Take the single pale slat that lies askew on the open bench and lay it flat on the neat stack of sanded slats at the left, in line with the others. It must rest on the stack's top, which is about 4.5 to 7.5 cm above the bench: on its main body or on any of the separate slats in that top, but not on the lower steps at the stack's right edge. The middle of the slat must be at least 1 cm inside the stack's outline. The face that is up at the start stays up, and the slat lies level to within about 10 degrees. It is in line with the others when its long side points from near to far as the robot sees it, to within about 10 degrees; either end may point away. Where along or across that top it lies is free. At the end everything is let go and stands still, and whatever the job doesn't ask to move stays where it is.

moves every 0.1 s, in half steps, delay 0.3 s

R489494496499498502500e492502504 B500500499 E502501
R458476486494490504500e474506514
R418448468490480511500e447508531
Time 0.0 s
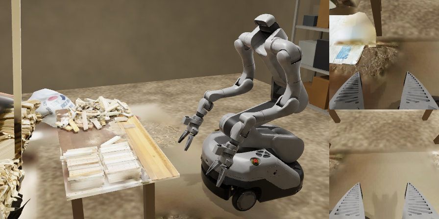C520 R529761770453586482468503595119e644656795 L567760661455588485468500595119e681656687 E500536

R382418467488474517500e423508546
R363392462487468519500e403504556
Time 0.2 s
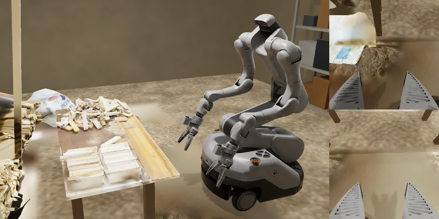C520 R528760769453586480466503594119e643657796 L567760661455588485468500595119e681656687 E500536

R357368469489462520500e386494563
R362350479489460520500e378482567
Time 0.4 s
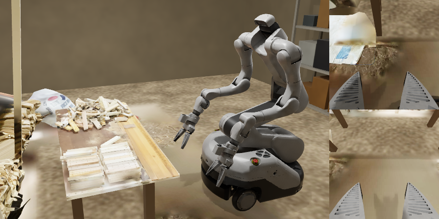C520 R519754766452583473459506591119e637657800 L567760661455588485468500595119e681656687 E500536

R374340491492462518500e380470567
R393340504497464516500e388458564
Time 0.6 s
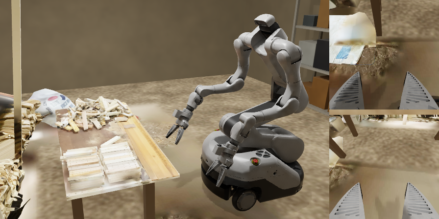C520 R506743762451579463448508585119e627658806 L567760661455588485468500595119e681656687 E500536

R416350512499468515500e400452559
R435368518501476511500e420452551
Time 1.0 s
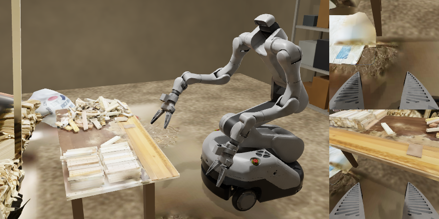C520 R485713760456571445426506567119e605651818 L567760661455588485468500595119e681656687 E500536

R490474505e486490510
R498492499
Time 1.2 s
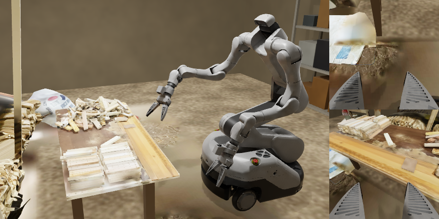C520 R479701762458570442421503561119e598647823 L567760661455588485468500595119e681656687 E500536

R501496496
R501498496
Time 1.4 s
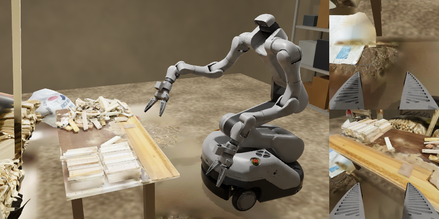C520 R477696763459570441419502558119e595645825 L567760661455588485468500595119e681656687 E500536

R501498496
R501498496
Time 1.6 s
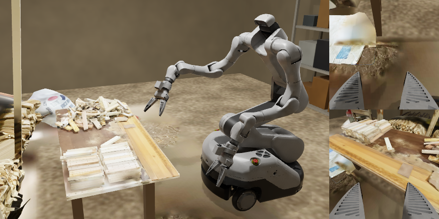C520 R477696763459569441419502558119e594644825 L567760661455588485468500595119e681656687 E500536

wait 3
B505500502
B510500504
B515501506
B519501506
B521501508
B522501508
B522501508
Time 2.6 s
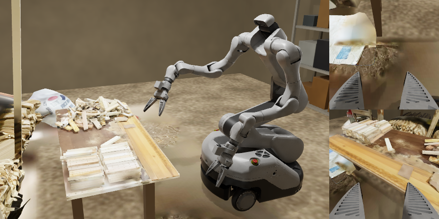C520 R476695762460569440418502558119e593644825 L566760660455588485468500595119e680656686 E500536

B522501507
B522502507
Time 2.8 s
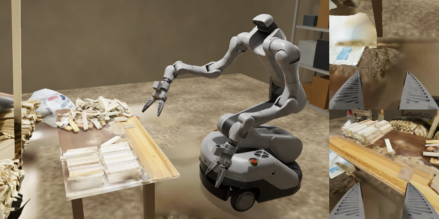C520 R473695760460569440418502557119e590644823 L565760659455588484467500594119e678656686 E500536

B522502508
B522502508
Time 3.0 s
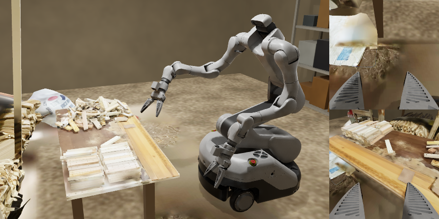C520 R471695758461569440417502556119e587644822 L563760658455588484466500594119e677656685 E500536

B522502508
B522502508
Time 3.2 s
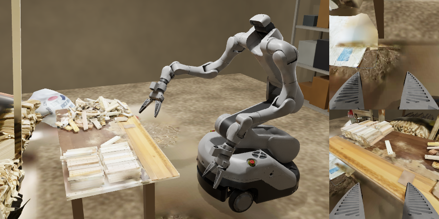C520 R469695756461569439417502556119e584644821 L561760656455588484466500594119e675656685 E500536

B522502508
B522502508
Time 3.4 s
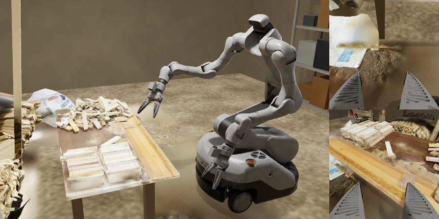C520 R466695753461569439417502555119e581644819 L560760655455588483465500594119e673656684 E500536

B522502508
B522502508
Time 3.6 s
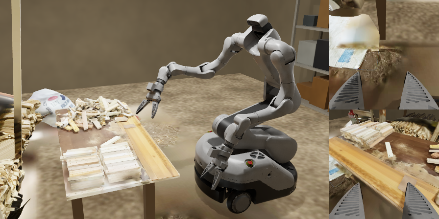C520 R464695751462569439416502554119e578644818 L558760653455588483464500593119e671656683 E500536

B522501507
B522501507
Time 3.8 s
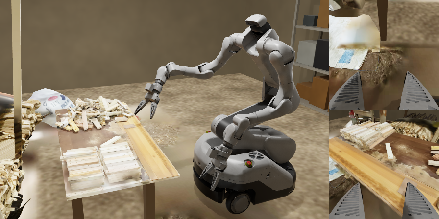C520 R462695749462569439416502554119e576644817 L557760651455588483463500593119e669656683 E500536

B523501508
B523502508
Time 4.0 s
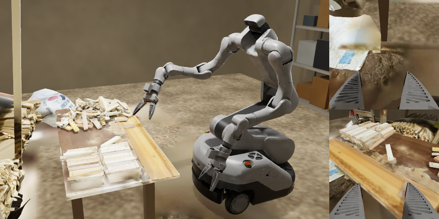C520 R459695746463569438415502553119e573644815 L555760650456588482463500593119e668656682 E500536

B523502508
B522502508
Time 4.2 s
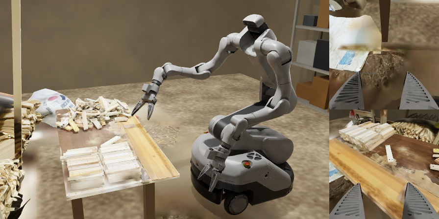C520 R457695744463569438415502553119e570644814 L554760648456588482462500593119e666656681 E500536

B522502507
B522502507
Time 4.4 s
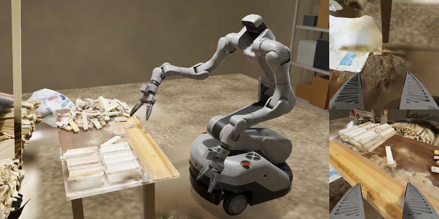C520 R455695742464569438415502552119e567644812 L552760647456588482461500592119e664656680 E500536

B522502508
B522502508
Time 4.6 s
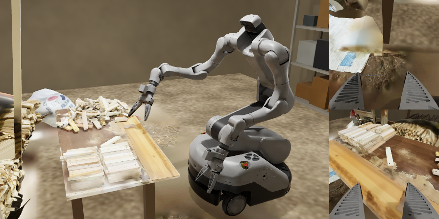C520 R453695739464569437414502551119e564644811 L551760645456588481461500592119e662656680 E500536

B522501508
B522501508
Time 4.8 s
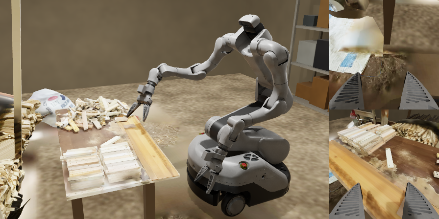C520 R450695737465569437414502551119e562644809 L549760643456588481460500592119e660656679 E500536

B522501508
B523502508
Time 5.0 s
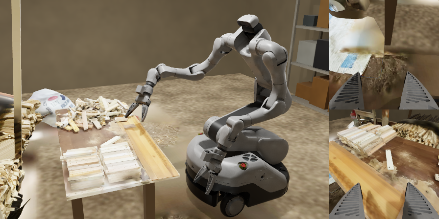C520 R448695735465569437413502550119e559644808 L548760642456588481459500591119e659656678 E500536

B523502507
B523502507
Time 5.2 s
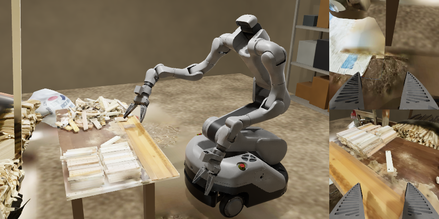C520 R446695732466569437413502549119e556644806 L546760640456588480459500591119e657656677 E500536

B523502508
B522502508
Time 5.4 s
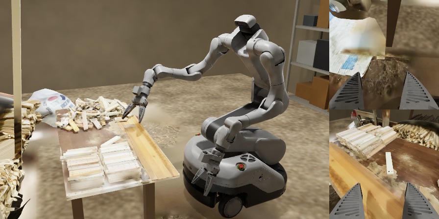C520 R444695730466569436413502549119e553644805 L545760639457588480458500591119e655656676 E500536

B522502508
B522501508
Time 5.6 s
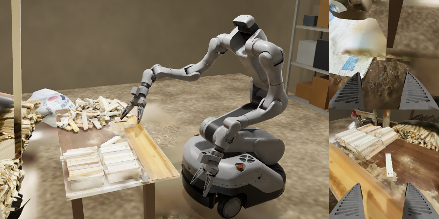C520 R442695727467569436412502548119e550644803 L543760637457588480457500590119e653656676 E500536

B522501508
B522501507
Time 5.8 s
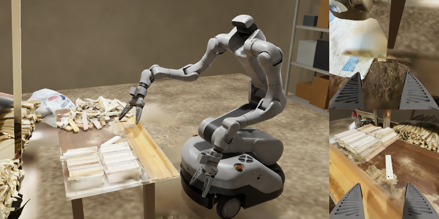C520 R439695725467569436412502547119e548644801 L542760635457588479456500590119e651656675 E500536

B522501507
B522502508
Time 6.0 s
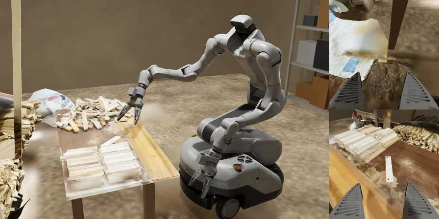C520 R437695722468569436411502546119e545644800 L540760633457588479456500590119e650656674 E500536

B518502506
B513501503
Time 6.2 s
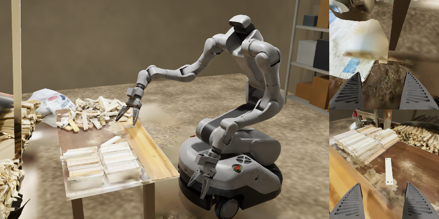C520 R435695720468569435411502546119e542644798 L539760632457588479455500589119e648656673 E500536

B508501502
hold
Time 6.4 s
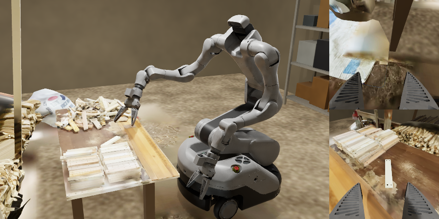C520 R433695718469569435411502545119e540644796 L537760630457588478454500589119e646656672 E500536

hold
hold
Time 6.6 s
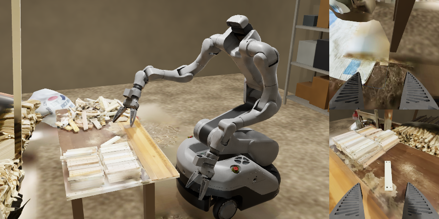C520 R432695716469569435411502545119e538644795 L536760629457588478454500589119e645656671 E500536

hold
R491508495e496500491
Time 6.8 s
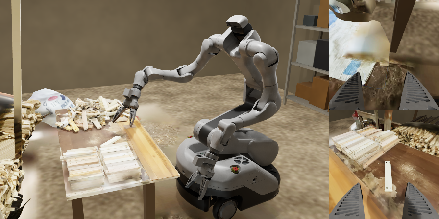C520 R432695716469569435411502545119e538644795 L536760629457588478454500589119e645656671 E500536

R473524482501504498500e483498468
R456544464503506495500e466492440
R443550450506504497500e453484422
R442542443507502499500e451476416
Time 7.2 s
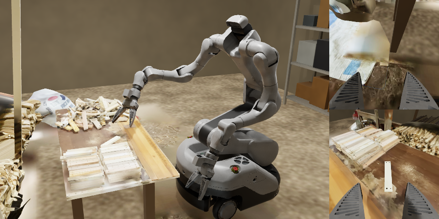C520 R431697715469570435411503545119e537644793 L536760629457588478454500589119e645656671 E500536

R452526448506502501500e459474427
R468512466e473480452
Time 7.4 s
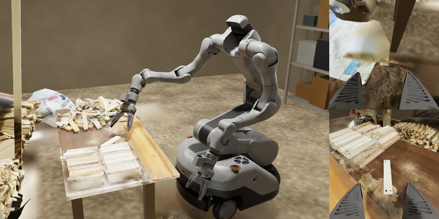C520 R427703711470572437411504546119e533643787 L536760629457588478454500589119e645656671 E500536

R483502485e485488477
R492502498
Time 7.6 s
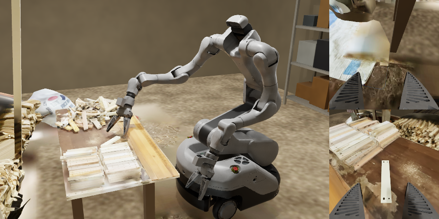C520 R422708705470574439412503546119e529641780 L536760629457588478454500589119e645656671 E500536

R495504502
R496504503
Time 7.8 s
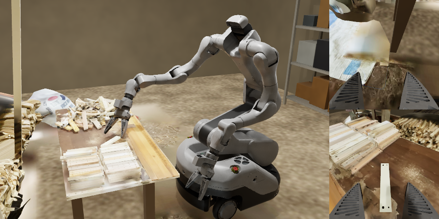C520 R420708702470574439412503547119e527640776 L536760629457588478454500589119e645656671 E500536

R496502503
R498502504
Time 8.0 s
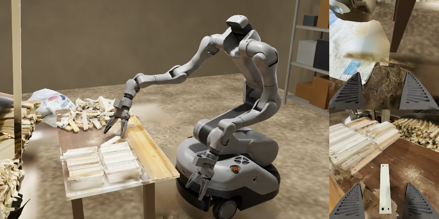C520 R419708702470574439412503547119e527639775 L536760629457588478454500589119e645656671 E500536

hold
hold
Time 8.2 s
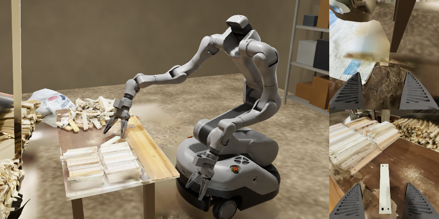C520 R419708702470574439412503547119e527639775 L536760629457588478454500589119e645656671 E500536

hold
hold
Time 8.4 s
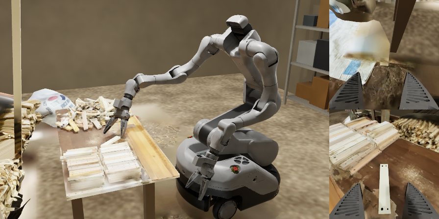C520 R419708702470574440412502547119e527639775 L536760629457588478454500589119e645656671 E500536

R497512494503500499460
R491520486504500497460
R486516479501498498464
R482510477499500502487
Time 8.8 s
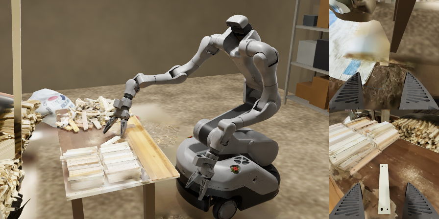C520 R419709702470574440412502547109e526639774 L536760629457588478454500589119e645656671 E500536

R485508481499500502495
R492508485500498500487
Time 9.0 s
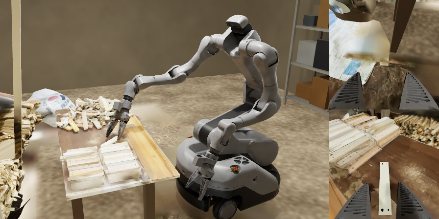C520 R418712701471575441412502547071e525638772 L536760629457588478454500589119e645656671 E500536

R492508489500500500487
R495504493497500501491
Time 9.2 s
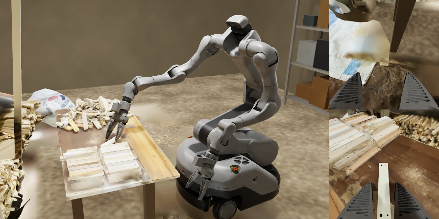C520 R417714699470575441412502547061e524637770 L536760629457588478454500589119e645656671 E500536

R496500495
R499498497500500500460
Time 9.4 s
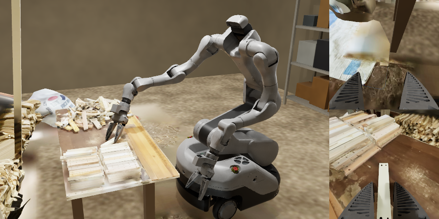C520 R416715698471576441412502547050e523636768 L536760629457588478454500589119e645656671 E500536

R500498500500500500460
R500498500500500500472
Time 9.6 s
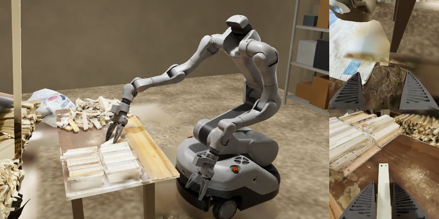C520 R416715697471575441412502547046e523636767 L536760629457588478454500589119e645656671 E500536

R500498500500500500472
R499500502500500500472
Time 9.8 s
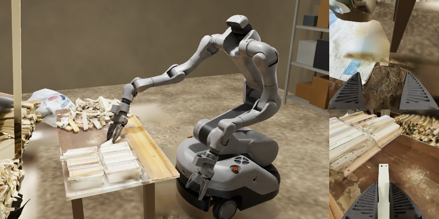C520 R416715697470575441412502547029e523636767 L536760629457588478454500589119e645656671 E500536

R501490503
R501478503
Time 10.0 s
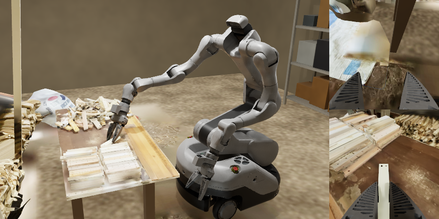C520 R416715697470575441412502547029e523636767 L536760629457588478454500589119e645656671 E500536

R500478500
R499476502
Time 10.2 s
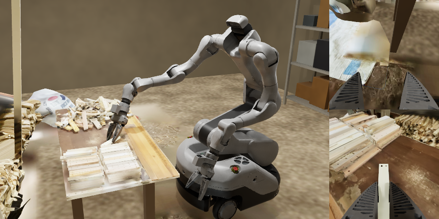C520 R416714697470575441412502547029e523636767 L536760629457588478454500589119e645656671 E500536

R499472502
R499470502
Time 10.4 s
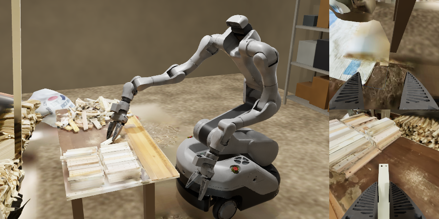C520 R416712697470575441412502547029e523636768 L536760629457588478454500589119e645656671 E500536

R502470501
R502472501
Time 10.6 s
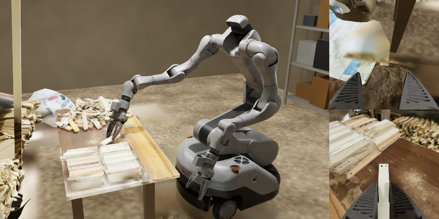C520 R416710697470575441412502547029e523636769 L536760629457588478454500589119e645656671 E500536

R502474501
R500472500
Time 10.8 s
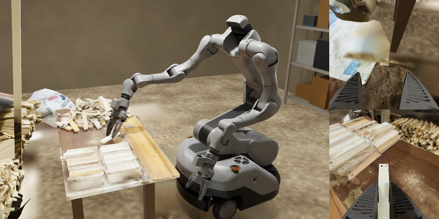C520 R416707697470575441412501547029e523636769 L536760629457588478454500589119e645656671 E500536

R500470500
R498466499
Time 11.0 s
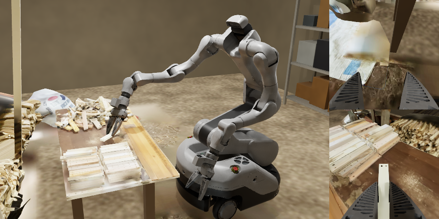C520 R416704697470575441412501547029e523636770 L536760629457588478454500589119e645656671 E500536

R496466498
R496476498
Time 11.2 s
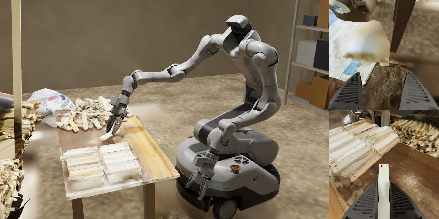C520 R416702697470575441412502547029e522635771 L536760629457588478454500589119e645656671 E500536

R499488497
R499492497
